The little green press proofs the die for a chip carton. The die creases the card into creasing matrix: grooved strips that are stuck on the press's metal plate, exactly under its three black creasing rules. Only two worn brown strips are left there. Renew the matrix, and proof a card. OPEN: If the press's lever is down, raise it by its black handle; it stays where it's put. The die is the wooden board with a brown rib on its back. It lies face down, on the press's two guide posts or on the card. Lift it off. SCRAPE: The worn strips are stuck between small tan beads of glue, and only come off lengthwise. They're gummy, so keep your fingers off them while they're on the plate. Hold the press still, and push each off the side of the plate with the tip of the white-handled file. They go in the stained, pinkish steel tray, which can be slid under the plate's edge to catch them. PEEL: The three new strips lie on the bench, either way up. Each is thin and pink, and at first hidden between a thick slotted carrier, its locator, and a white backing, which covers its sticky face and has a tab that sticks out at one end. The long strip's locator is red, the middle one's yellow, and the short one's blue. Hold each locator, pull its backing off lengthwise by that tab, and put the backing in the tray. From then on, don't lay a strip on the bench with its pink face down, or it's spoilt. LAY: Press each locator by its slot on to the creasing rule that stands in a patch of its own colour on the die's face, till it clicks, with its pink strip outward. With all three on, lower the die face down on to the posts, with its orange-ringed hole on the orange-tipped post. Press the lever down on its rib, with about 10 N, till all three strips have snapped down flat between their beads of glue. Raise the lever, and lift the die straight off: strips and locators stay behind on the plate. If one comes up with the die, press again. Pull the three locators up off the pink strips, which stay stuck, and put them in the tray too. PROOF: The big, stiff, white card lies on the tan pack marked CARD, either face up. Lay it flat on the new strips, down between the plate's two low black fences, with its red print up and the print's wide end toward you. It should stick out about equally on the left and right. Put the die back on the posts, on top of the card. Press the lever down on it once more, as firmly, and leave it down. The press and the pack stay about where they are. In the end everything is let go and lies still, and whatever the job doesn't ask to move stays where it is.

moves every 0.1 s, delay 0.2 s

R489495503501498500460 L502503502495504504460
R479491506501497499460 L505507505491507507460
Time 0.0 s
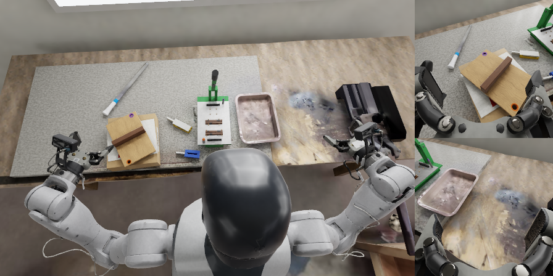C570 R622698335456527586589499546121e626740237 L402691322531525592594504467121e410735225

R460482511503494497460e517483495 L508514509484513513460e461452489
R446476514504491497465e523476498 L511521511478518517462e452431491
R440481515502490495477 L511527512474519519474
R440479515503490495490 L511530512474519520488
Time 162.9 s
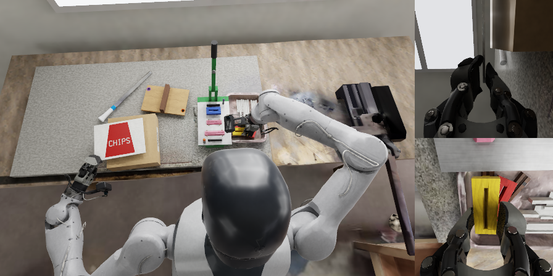C570 R541740346475597500496499600034e616660297 L386730315538502592500600498003e403703194

L500498501
L501497501
L501497501
L501497501
L500498501
L500498501
L500498501
L501497501
L501497501
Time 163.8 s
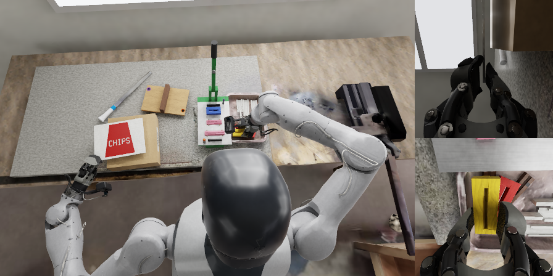C570 R541741345474597499496500600033e616661298 L386730315538502593500600498003e403703194

L501498501
hold
L500498501
R500500500500499500515 L500498501
R500500500500499500515 L500498501
R500500500500500500511
hold
R503489501
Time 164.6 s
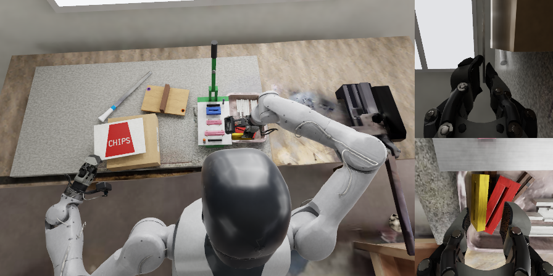C570 R542741345475597499496500600046e616661297 L386730315538502592500600498003e403703194

R506479501
R501473506
R496472510
R480476519502500500500
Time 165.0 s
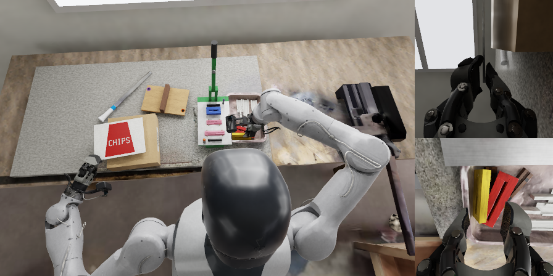C570 R543736345475597498496501600047e616659297 L386730315538501593500600499003e403703194

R467481528
R453487535503499500500
R447492540504499500500
R447500536
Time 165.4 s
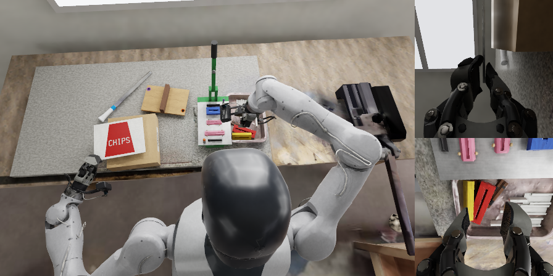C570 R534727354474597501497498600047e606656300 L386730315538501593500600499003e403703194

R452507533502499500500
R466509522
R477506512
R489503506
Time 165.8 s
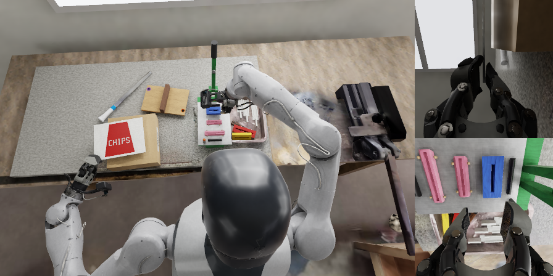C570 R516726369474596505496494600047e585659308 L386730315538501593500600499003e403703194

R495502501
R498502499
R498501499
R498501499
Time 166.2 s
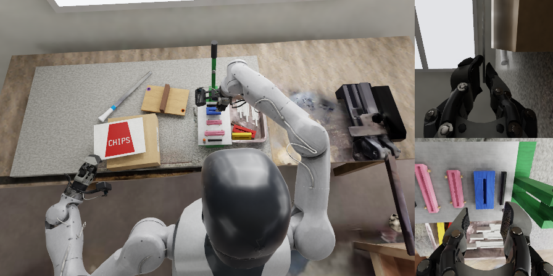C570 R512727371474596505496493600047e579661309 L386729315538501593500600499003e403703194

R498501499
R498501499
R498501499
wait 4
R496513500500501499500
R492525501
R492529500
R495525501
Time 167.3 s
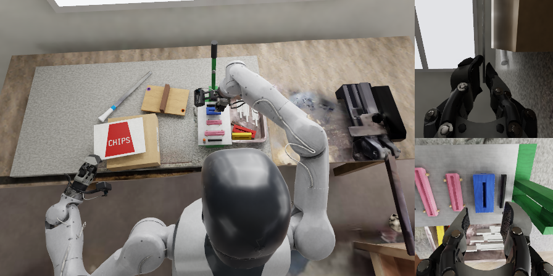C570 R510730371474596506496493600047e578663310 L386729315538501593500600499003e403703194

R498513501500500499475
R500504500500500499475
R500500501500500500484
R501500501500500500489
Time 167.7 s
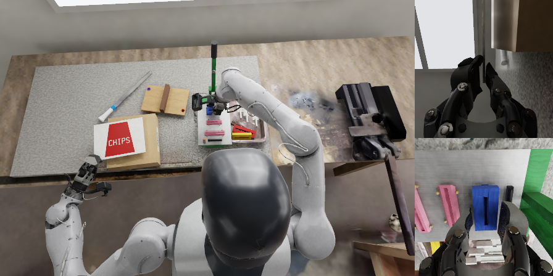C570 R508738371475597505496494600036e576666311 L386729315538501593500600499003e403703194

R501500501501501500489
R501500501501501500489
hold
hold
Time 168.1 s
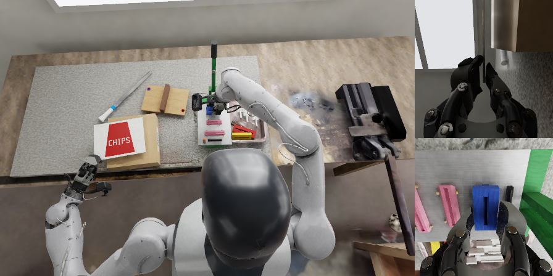C570 R508738371475597505496494600034e576666311 L386729315538501593500600499003e403703194

hold
R501495501
R501491501
R501482501
R500475501
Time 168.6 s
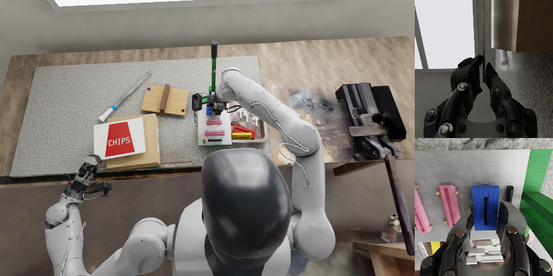C570 R508737371475597505496494600034e576666311 L386729315538501593500600499003e403703194

R504479499501503500490
R508484496501505499490
R522489487502513497490
R533492481503520496490
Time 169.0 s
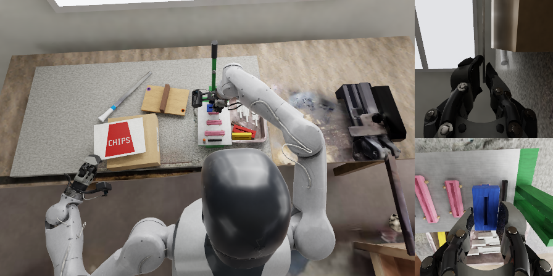C570 R509730371476597506500493600034e578662309 L386729315538501593500600499003e403703194

R546492472503526495490
R554491467504532494490
R555490466504531493490
R551491468504529494490
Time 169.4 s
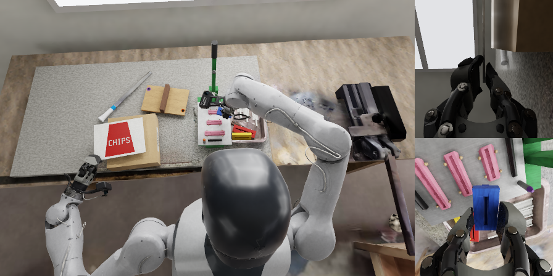C570 R523727362486597518534488593034e592653304 L386729315538501593500600499003e403703194

R538499485502514499490
R528507500499499503490
R512513517497488506490
R496516526496479508490
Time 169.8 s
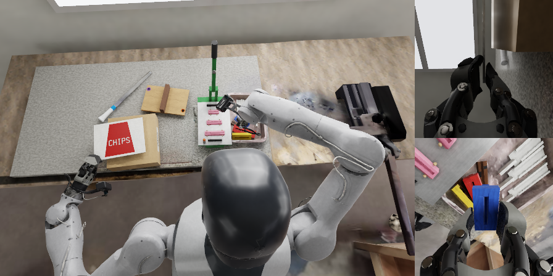C570 R541726354496597524559483579034e604647296 L386729315538501593500600499003e403703194

R492517526497481507490
R492517522498485506490
R494523513498490504490
R497529507499496502490
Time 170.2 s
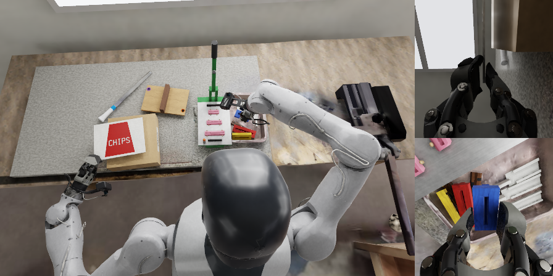C570 R540732363481597517537491593034e607654299 L386729315538501593500600499003e403703194

R499526501
R500520499
R500510499
R500504498
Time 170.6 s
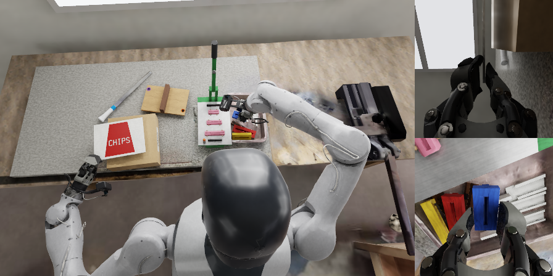C570 R539741366477596515531493595034e606659302 L386729315538501593500600499003e403703194

hold
hold
hold
R500500500500499499515 L509491497501506501498
R500500500500499499515 L517482495503512502498
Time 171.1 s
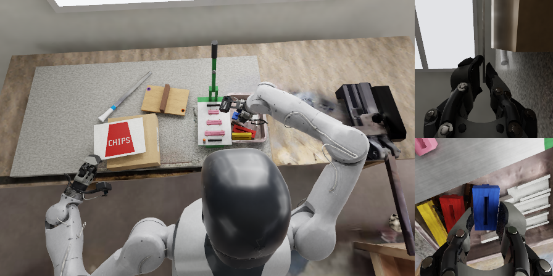C570 R539743366477596515531493595034e606660303 L386729315538501593500600499003e402703194

R500500500500500500511 L528468493505522503498
L537458490507529504498
R503487499 L540452491508530505498
R506475497 L540453491507530504498e480478527
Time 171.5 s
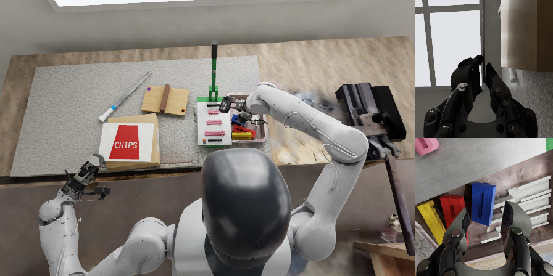C570 R539743365478596514530493595047e606660303 L396720313560498580497600505003e399701197

R501456503503502506508 L545457494507528504498e481475528
R495444508505504512508 L549464496506526505498
R489436515508506518505 L555471500504520504498
R485434519510507522500 L558476505504515503498
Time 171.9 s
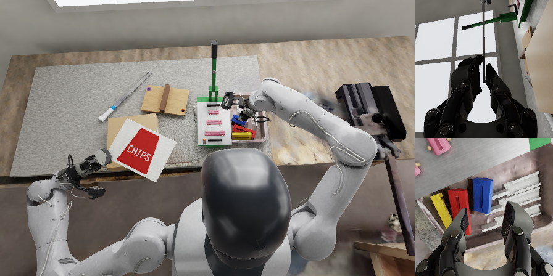C570 R539731365473595516533493594052e609657300 L414701310588495548496598517003e392694208

R484433519510507524500 L561490511502508502498e494485513
R484433519510507524500 L561500517500501501498e496484509
R484434520511508525500 L558516519496493500498
R483435520511508526500 L555523522495487500498
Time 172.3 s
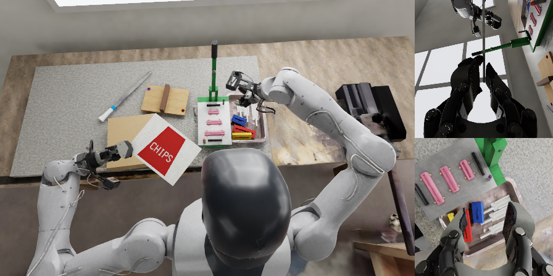C570 R532705373447579531544494590054e617655294 L438693314594496533496597523003e389689215

R482436520511508526500 L552529523494484499498
R481437521511508527500 L550532524494482498498
R483447518510507525500 L549535524494480498498
R485455516509506522500e497497501 L550535523493480498498e492485547
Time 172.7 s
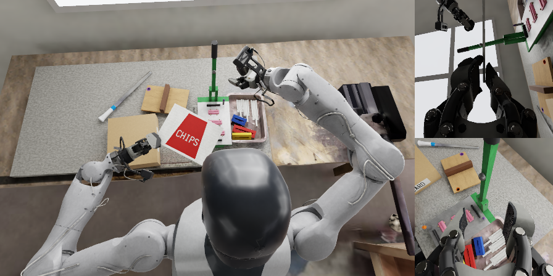C570 R524677382427547550556499583054e621656291 L459702327584498554492598516003e388687218

R489470510505504515500e494492500 L549534521493482498498e495487567
R493482506503502507500 L549535520493483498498
R496491503502501503500 L541531514495487498498
R499497502 L533527509496491499498e516505566
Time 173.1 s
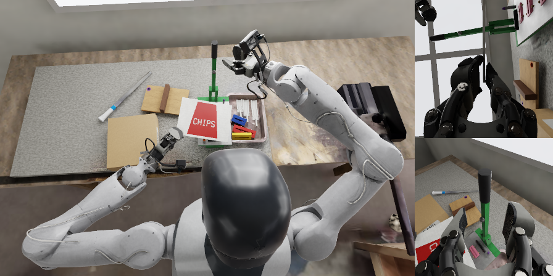C570 R518661388422520559562507578054e620656292 L476714339562501578491599506003e386682237

L519529505497495500498
Re498493498 L509532501
Re498493497 L502529500
L500523500
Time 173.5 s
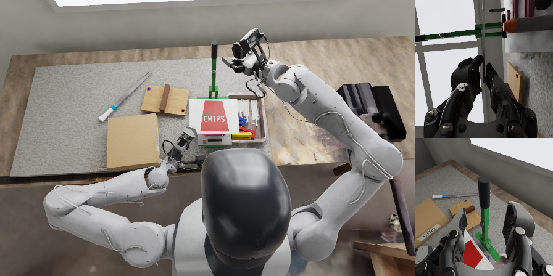C570 R517660388422518560562508578054e619655292 L487725343552503585493600501003e391684261

L500511500
L499505500
hold
hold
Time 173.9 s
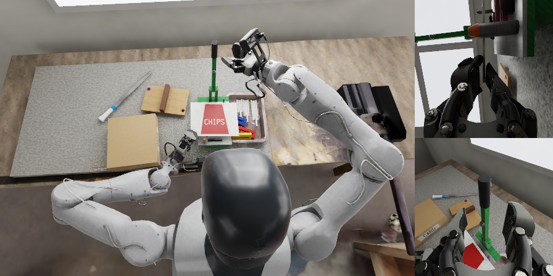C570 R517660388422518560562507578054e619654291 L487732343552504585492600500003e392687265

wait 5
L500503497
L501506495
L500508496
L501507498
L500507500
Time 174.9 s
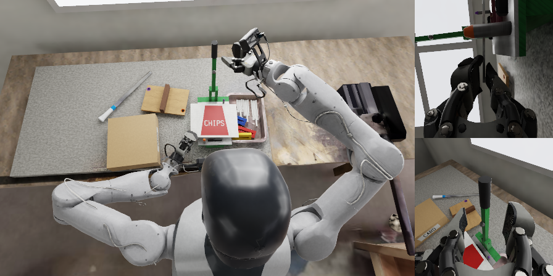C570 R517659388422518560562507578054e619654291 L487733342552504585492600500003e392688265

L500507500
L500505500
hold
hold
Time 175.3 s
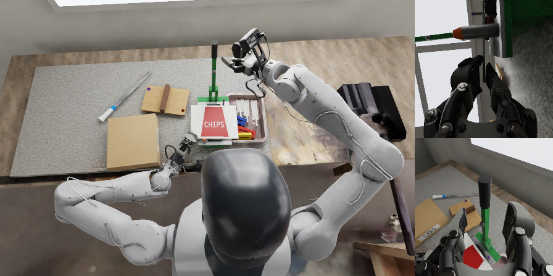C570 R517659388422518560562507578054e619654291 L487736342552504585492600500003e393689266

hold
L500501500500500500532
L500501499500500500532
L500500499500500500523
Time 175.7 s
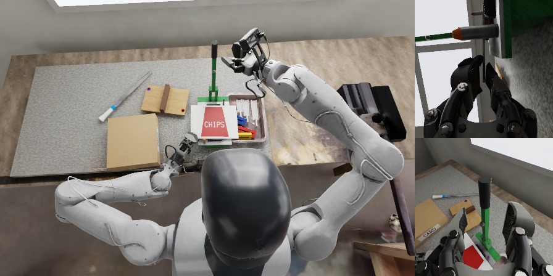C570 R517659388422518560562507578054e619654291 L487736342552504585492600500007e393689266

L500499500500500500506
hold
hold
L494499490
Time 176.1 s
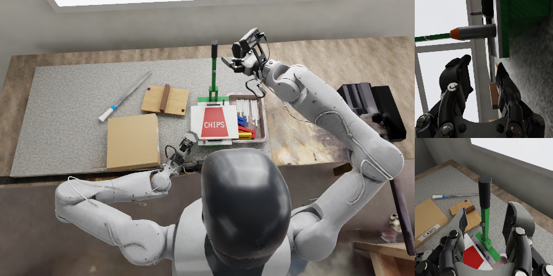C570 R517659388422518560562507578054e619654291 L487736342552504585492600500034e393689265

L488498480
L483498477499499499500
L481497477
L481491492497494497516
L481484508494489494516
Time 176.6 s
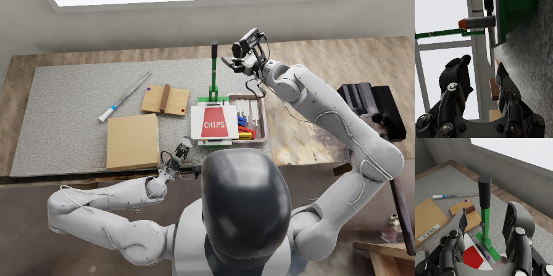C570 R517659388422518560562507578054e619654291 L482735334552504585492600500034e390688258

L478470527492483490510
L472462539489478488500
L473458544488476485500
L474459546487475483500
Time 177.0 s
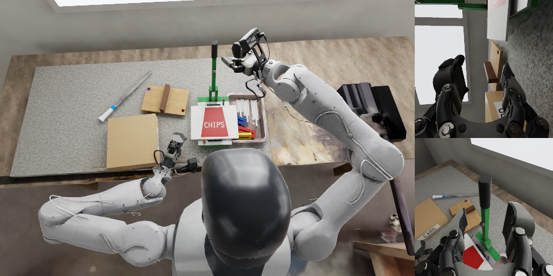C570 R517659388422518560562507578054e619654291 L472730340534511593504599486050e388685252

L479471545484477480500e509494527
L480480544483477478500e512497529
L482494540481477477500
L486501538480479476500
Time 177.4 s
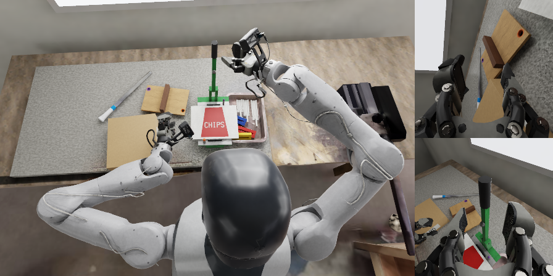C570 R517659388422518560562507578054e619654291 L460720358503532595539587470050e391681261

L488507536480480475500
L488511534480480474500
L489518532479480474500
L489520531479480474500
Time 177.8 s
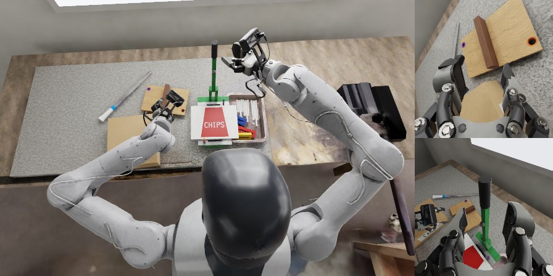C570 R517659388422518560562507578054e619654291 L453723372493561579576554465050e397680273

L491519527481483477500e519517523
L491517524484485479500e519516521
L495513517489489485500
L495508511493493491500
